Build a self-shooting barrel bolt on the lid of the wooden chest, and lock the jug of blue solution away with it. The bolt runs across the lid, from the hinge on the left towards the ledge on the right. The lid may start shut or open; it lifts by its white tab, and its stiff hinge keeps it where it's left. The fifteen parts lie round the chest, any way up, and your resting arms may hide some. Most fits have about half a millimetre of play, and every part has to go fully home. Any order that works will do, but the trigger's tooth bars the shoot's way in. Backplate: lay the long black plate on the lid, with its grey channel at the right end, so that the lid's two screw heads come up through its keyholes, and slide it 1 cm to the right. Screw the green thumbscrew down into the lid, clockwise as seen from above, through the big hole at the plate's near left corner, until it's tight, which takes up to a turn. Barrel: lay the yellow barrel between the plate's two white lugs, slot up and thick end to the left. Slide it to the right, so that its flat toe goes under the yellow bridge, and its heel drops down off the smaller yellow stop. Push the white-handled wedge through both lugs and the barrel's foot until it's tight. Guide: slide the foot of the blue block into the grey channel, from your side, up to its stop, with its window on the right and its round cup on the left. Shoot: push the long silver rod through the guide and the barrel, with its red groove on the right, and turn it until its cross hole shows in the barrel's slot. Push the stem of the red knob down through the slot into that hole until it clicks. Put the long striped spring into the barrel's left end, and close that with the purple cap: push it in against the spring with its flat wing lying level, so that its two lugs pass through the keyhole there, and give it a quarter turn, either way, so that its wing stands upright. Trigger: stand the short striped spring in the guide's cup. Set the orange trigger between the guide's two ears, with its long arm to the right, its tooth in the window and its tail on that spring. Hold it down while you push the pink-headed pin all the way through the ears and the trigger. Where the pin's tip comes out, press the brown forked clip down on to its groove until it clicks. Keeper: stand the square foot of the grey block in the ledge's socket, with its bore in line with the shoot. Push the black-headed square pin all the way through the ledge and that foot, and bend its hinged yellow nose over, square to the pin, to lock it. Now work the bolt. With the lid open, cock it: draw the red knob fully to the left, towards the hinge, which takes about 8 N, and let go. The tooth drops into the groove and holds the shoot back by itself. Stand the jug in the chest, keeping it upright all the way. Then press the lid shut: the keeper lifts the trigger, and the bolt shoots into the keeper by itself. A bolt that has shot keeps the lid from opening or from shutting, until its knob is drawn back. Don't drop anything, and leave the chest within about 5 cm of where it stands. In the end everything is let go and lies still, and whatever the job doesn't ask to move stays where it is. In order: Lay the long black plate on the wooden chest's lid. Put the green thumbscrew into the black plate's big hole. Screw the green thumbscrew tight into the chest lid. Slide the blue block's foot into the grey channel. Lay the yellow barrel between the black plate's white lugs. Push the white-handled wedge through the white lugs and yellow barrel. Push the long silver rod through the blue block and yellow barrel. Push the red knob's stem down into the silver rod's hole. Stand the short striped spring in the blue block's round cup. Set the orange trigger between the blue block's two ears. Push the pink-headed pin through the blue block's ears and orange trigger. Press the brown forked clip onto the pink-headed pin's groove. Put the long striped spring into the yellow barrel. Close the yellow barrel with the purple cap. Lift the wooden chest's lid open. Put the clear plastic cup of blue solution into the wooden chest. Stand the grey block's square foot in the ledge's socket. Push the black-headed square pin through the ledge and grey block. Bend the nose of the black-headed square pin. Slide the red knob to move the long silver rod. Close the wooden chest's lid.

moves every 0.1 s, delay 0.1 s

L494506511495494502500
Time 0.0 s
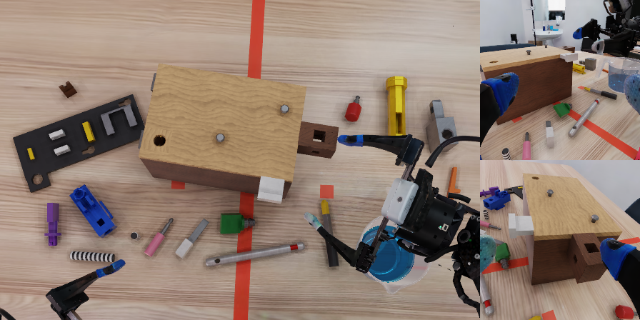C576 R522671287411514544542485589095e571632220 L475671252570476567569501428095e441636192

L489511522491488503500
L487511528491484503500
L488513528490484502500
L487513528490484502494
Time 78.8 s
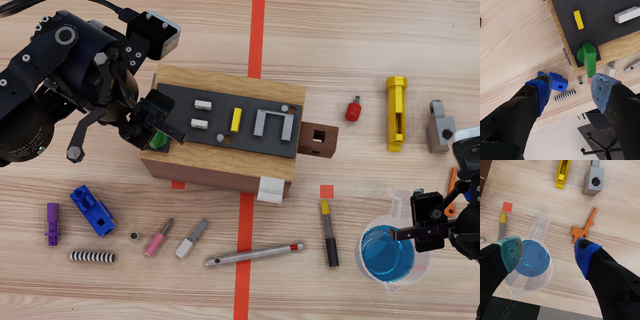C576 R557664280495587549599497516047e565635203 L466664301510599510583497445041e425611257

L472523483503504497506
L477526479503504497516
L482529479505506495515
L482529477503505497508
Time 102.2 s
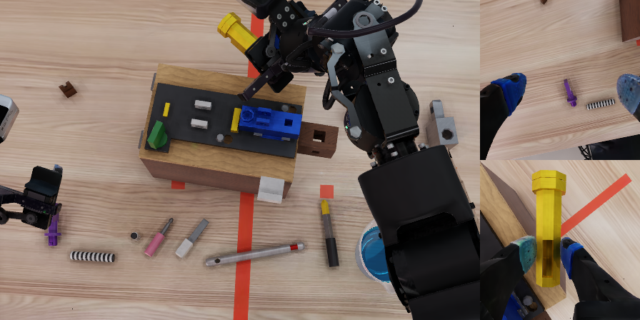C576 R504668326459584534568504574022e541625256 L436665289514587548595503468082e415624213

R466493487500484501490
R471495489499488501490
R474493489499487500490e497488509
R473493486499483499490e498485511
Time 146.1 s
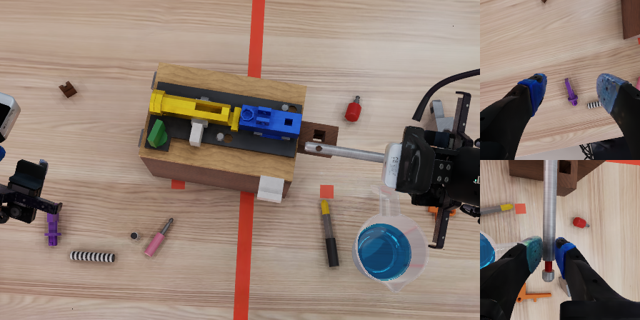C576 R544669293453580536516468593012e587606227 L436665289513587547595504468046e416625213

R499501508501501499490
R498500508
R498501508
R499500510
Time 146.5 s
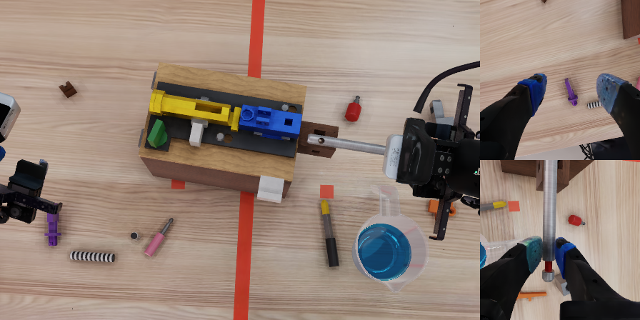C576 R544669295453580537516467593012e586607228 L436665289513587547595504468046e416625213

R499500509501500499490
R499500506
R499501502
hold
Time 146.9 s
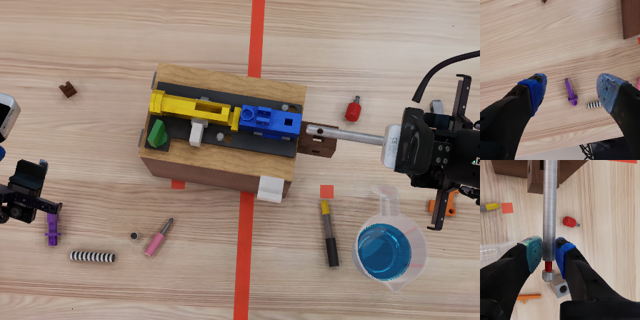C576 R544669297453580537516467593012e586608229 L436665289513587547595504468046e416625213

hold
hold
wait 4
R499502500502501499490
R499504500503501498490
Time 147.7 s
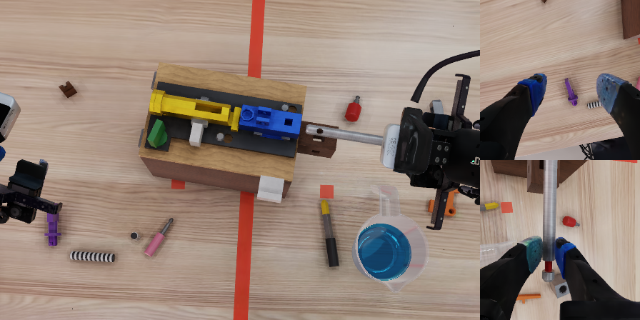C576 R545669298455580539517464592012e586608230 L436665289513587547595504468046e416625213

R498503498
R499503497
R499502498
R499502498
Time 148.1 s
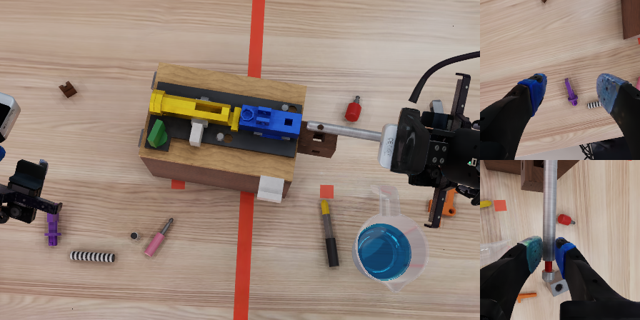C576 R544670298456580540516463591012e585608229 L436665289513587547595504468046e416625213

R499501498
R499501498
R499501498
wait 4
R498500500
R497499500
R496499499
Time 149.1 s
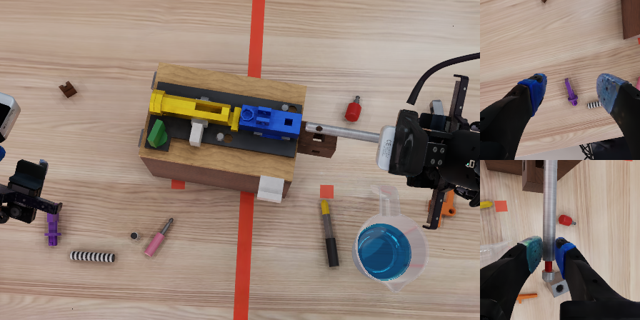C576 R544670298456580541516463591012e585608229 L436665289513587547595504468046e416625213

R495499499
R495499500
R495500501
R494499502
